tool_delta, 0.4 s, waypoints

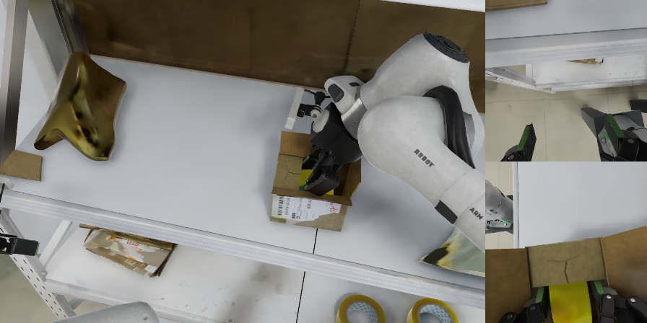R 116 630 530, -45 89 8, 18 0 98, 57. L -449 750 462, 10 89 45, 98 -2 -18, 88. Camera 1143, 0 74 67, 100 0 0

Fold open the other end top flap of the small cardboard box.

R519499490500500500499
